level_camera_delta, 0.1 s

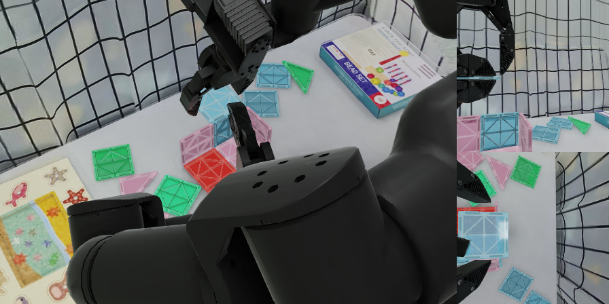R -21 718 716, -19 94 29, 83 0 56, 87. L 13 724 695, -24 -1 97, 0 100 1, 6. Camera 872, 0 77 64, 100 0 0

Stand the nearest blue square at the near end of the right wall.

R500501501500500500501 L500501498499498494494
